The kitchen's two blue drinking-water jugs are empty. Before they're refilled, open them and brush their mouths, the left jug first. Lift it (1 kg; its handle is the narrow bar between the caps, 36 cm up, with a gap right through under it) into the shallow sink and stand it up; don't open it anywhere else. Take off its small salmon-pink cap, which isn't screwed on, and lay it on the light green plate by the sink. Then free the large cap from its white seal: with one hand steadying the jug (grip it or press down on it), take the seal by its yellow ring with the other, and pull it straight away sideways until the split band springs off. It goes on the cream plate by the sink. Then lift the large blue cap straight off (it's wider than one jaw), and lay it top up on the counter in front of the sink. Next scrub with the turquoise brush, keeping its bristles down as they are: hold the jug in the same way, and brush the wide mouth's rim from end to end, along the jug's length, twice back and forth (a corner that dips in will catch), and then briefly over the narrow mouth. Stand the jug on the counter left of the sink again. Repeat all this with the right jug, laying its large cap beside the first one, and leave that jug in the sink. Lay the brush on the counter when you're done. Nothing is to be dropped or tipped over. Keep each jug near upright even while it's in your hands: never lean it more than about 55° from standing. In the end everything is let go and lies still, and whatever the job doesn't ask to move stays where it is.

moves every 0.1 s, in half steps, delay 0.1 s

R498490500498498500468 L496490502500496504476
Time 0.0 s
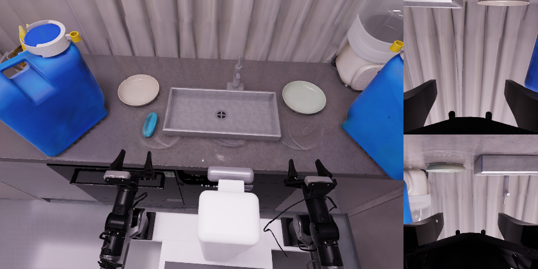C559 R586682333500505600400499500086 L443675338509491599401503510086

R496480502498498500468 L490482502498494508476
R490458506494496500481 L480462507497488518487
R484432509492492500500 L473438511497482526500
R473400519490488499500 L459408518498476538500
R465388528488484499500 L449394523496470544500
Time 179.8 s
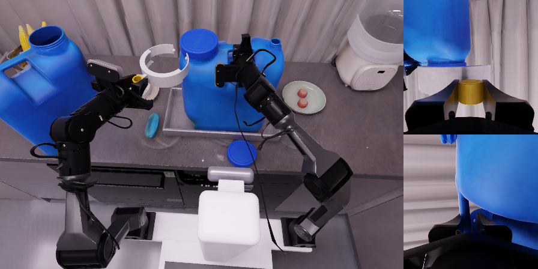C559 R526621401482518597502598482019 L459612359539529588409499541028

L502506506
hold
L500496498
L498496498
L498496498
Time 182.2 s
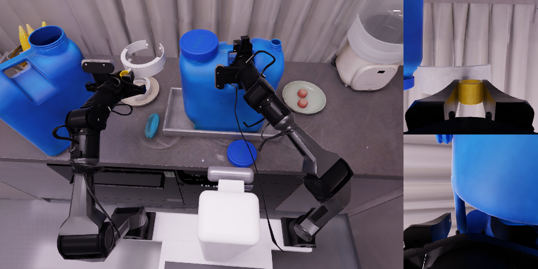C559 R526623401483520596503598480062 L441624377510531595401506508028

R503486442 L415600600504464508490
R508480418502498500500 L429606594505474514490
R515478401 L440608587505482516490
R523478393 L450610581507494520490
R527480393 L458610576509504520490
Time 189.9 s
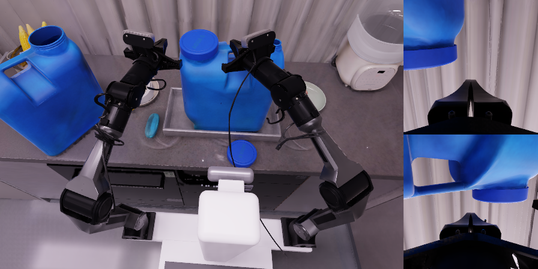C559 R520606390449506586414499449000 L472606392531507595405500531000

L502504504
L502504504
L502504502
R494504496 L502508500
R490506495498498498500 L502510498498502500500
R484510507 L506516510
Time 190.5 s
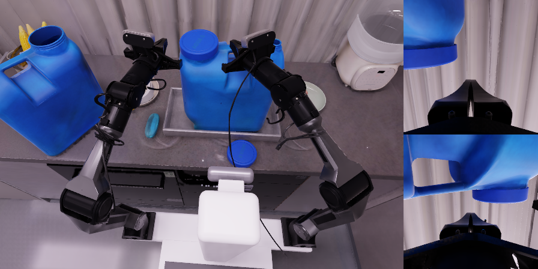C559 R520607390449507586414499449000 L472606392531507595405501531000

R483514521 L513522523
R478518533500500500500 L518528537
R476520541 L522530545
R476514537 L524522539502504500500
R476508531 L525514529
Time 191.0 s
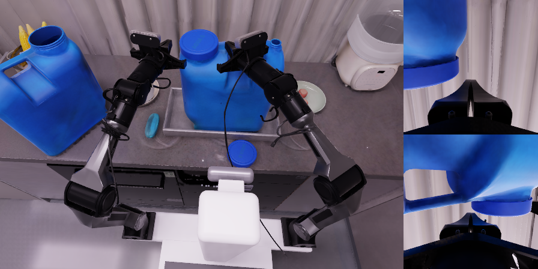C559 R516611395449508585414499449000 L475612397532510594405501532000

R475500517504498502500 L527502513506506498500
R472494505504496502500 L528494501506506498500
R470490496504494502500 L528490493506506498500
R470486492504494502500 L526490491506506498500
R473486489504494502500 L520490491506506498500
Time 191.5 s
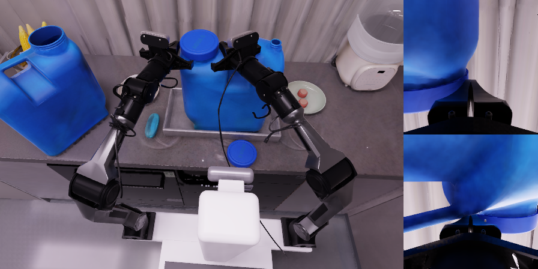C559 R512615400448509585415499448000 L480615400534510593406500535000

R475486489504494502500 L521490489504506498500
R477488487504494502500 L522492491504506498500
R477490487504494502500 L522492491504506498500
R477484487502496502500 L521486489504506498500
R479480487502496504500 L521482489504506496500
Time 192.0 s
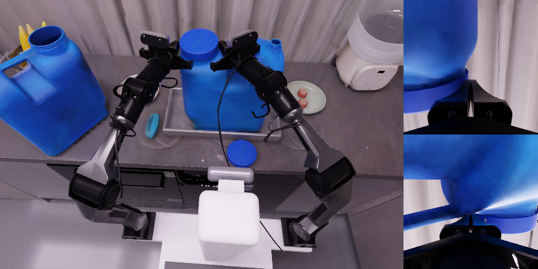C559 R512614400448508585415500448000 L480614400534510593406500535000

R479470485502496504500 L521470489504506496500
R479464483502494504500 L521462489504506496500
R479456483500494504500 L521454487504506496500
R479452483500494504500 L521452487502506496500
R479462485496494504500 L521462487500506496500
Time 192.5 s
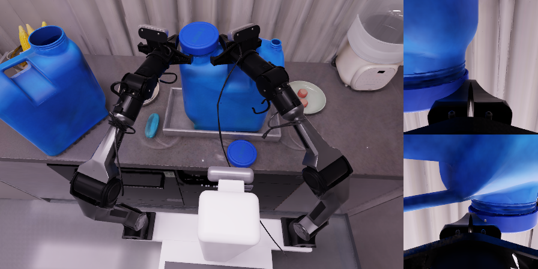C559 R512607400448506585414499448000 L480607400534507594406501535000

R479470485496494504500 L521470489498506498500
R477484485494494502500 L520484491498506498500
R477492485494494502500 L520492491498506500500
R477498487494494502500 L520496491498506498500
R477500485496494502500 L520498493498506498500
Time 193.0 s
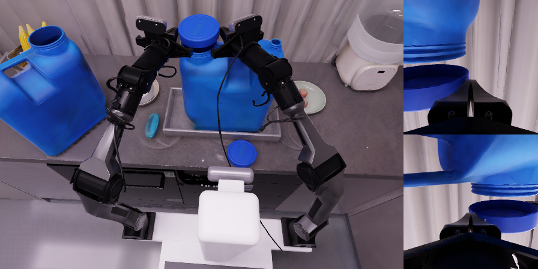C559 R512603400449506586414499449000 L480603400535508594406501535000

R477500485496494502500 L520498491500506498500
R477500485498494502500 L520498491500506498500
R477498485498494502500 L520498491500506498500
R479498487 L520498491500506498500
R481500489 L520498491500506498500
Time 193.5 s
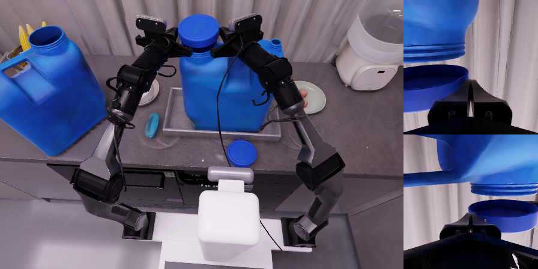C559 R512602400448507585414498448000 L480603400534508594406501534000

R484500491 L520500491500506498500
R482502491 L520500491500506498500
R484502491 L520500491500506498500
R484500491 L520500491500506498500
R484502493 L520500491500506498500
R484502491 L520500491500506498500
R484500491 L520500491500506498500
R484502493 L520500491500506498500
R484502493 L520500491500506498500
R484500493 L520500491500506498500
R483502487 L519502487500506498500
R481506483 L521504481498508498500
R481508471496494502500 L520506469498508498500
R480510461496492502500 L520508457496510498500
R479510447496490500500 L519508441496512498500
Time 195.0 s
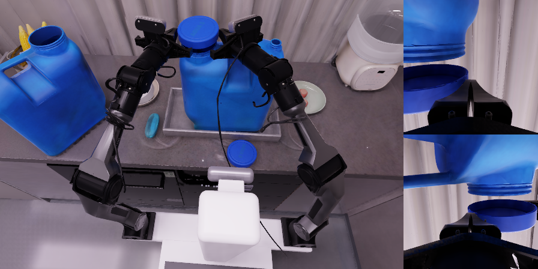C559 R511603397447509584415496447000 L480604398535509593406502535000

R481510437496490500500 L521508431494512498500
R480512425494488502500 L522512417494514498500
R482512419494486504500 L521516409492516498500
R480522415492484504500 L519528409490516499500
R478532417490484504500 L520538411488516497500
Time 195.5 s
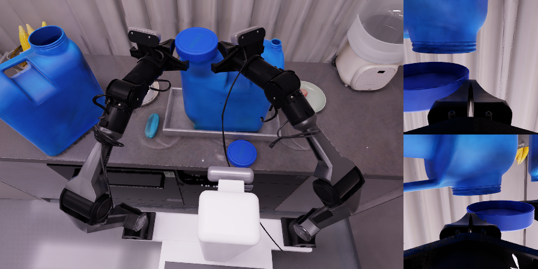C559 R511604381442512580419492442000 L479603383539510591408503539000

R476546421488484505500 L518554417486516497500
R474558427486484505500 L516566423484514497500
R473576439484486505500 L515584433484514497500
R473590449484488505500 L515598443482512497500
R472604461486490503500 L512612459484510499500
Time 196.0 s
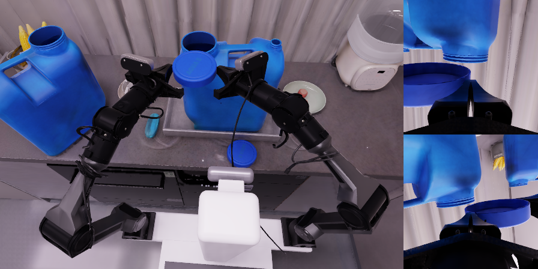C559 R509613365434516573425484436000 L477613366545515588411507544000

R475610471488490503500 L512618469486508499500
R475614481490492502500 L513624479488506499500
R477616487492494502500 L513626485488506499500
R478618493492496502500 L512626493490504499500
R478618497492498504500 L512628499490504500500
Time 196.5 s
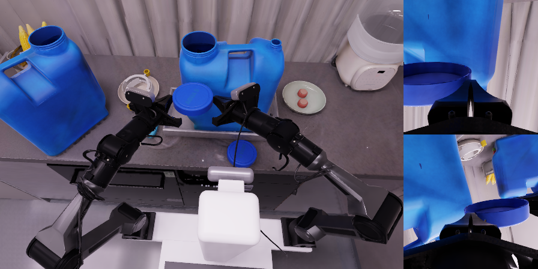C559 R507636359431523569427476435000 L476636359546521586411510545000

R478618499492498502500 L512628503492502500500
R480616499494498502500 L512628503492502500500
R478616501494498502500 L510628503490502500500
R480616503494498502500 L510628501488502501500
R480616503492502502500 L512626499488502501500
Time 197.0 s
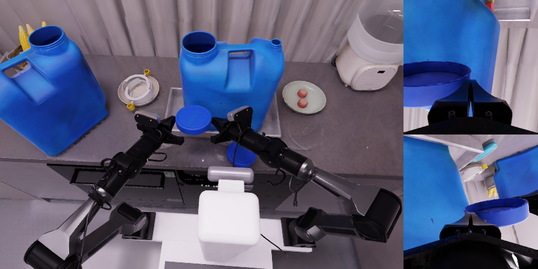C559 R507659357431528567427470438000 L475658359545526585411513544000

R482612503492504500500 L512624501488502501500
R484610503494508498500 L514620501488502501500
R486606503498510496500 L516618501488502501500
R486598503502510492500 L516610499488504501500
R486590503505510488500 L514604499490504502500
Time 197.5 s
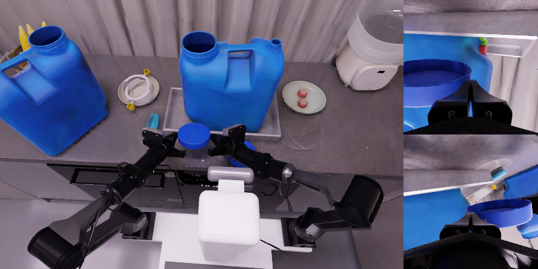C559 R507686357437537569422464448000 L475685358543535583410517540000

R486578503509510486500 L514596499492506504500
R486570501513508481500 L512588499494506506500
R488560501517504479500 L512576499498508508500
R488552501517502475500 L512566499500510510500
R490542500517498475500 L512554497503510514500
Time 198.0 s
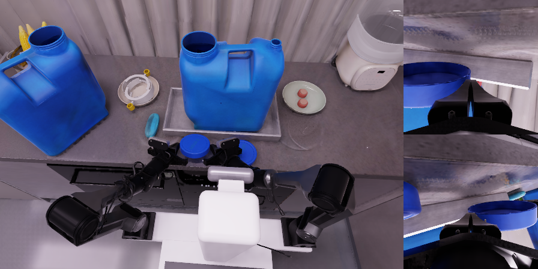C559 R507702357448542575415472456000 L475701358542541581409517538000

R490534500517496475500 L510544498505512516500
R488524503515494479500 L510536496507512516500
R488520503513492479500 L510532494505512514500
R488514503511492483500 L510528492503512512500
R488506505509492488500 L507524490500510510500
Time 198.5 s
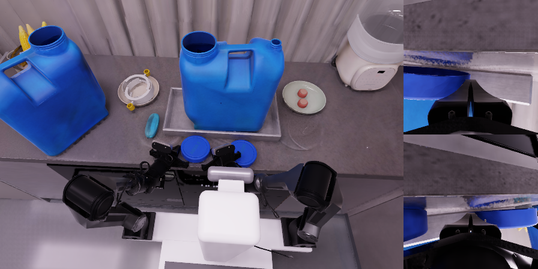C559 R507709356456543578411486457000 L475707359541542581409511540000

R486504503508492492500 L507518490500510510500
R486504503506492494500 L507512490500510508500
R490502502504492494500 L506510492500508506500
R492504502502492494500 L502510492500506506500
R500502504502492494500 L494508494500504506500
